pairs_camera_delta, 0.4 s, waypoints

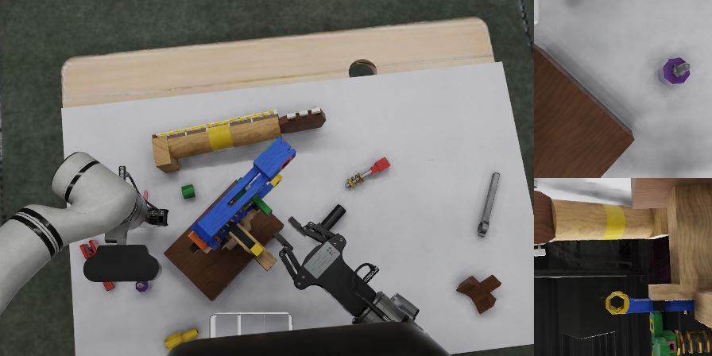R 29 74 799, -71 -67 19, -70 70 -15, 22. L -199 73 987, 0 19 98, -100 -2 1, 10. Camera 1018, 0 -19 -98

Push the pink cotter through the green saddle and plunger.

R: position x=+0 y=+0 z=+0 rotation rx=-0.1 ry=+0.1 rz=+0.1 grip=-1 | L: position x=-5 y=-2 z=-13 rotation rx=-0.1 ry=-0.4 rz=-0.1 grip=-10
